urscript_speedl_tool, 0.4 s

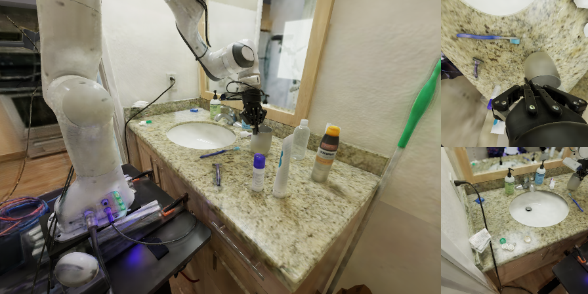R 146 278 699, 15 91 -38, 86 7 51, 5. Camera 383, 1 45 89, 100 -1 0

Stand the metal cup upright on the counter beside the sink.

speedl(in_tool([-0.001, 0.001, 0.001, 0.00, 0.00, 0.00]), a=5)
rq_move(244)
